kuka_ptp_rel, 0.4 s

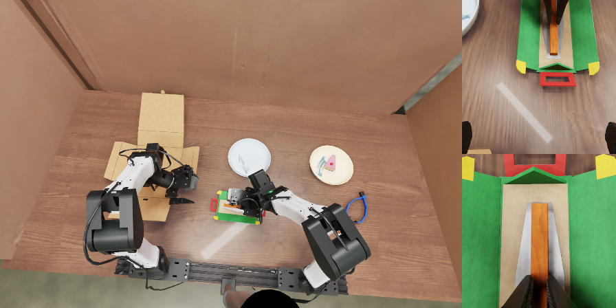R joints 33 102 46 -17 -27 -51, 239 -7 25, 2 52 -85, 100 -4 0, 11. L joints 8 99 58 -59 44 104, 265 169 107, -2 -72 -69, -100 3 0, 91. Camera 17 28 932, 44 2 -90, 8 -100 2

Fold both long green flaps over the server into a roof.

R: GRIP(0.0)
L: PTP_REL {A1 -5.47, A2 5.63, A3 5.16, A4 -3.31, A5 1.64, A6 -7.67}
L: GRIP(91.1)
